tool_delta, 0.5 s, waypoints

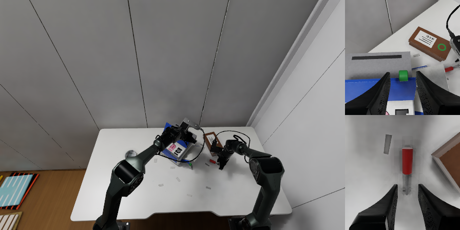R 320 944 452, -8 100 4, 39 -1 92, 30. L 104 760 537, 43 72 55, 78 1 -62, 36. Camera 985, 1 74 67, 100 -2 0

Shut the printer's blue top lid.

R500500500500500500499 L500500512500501500490
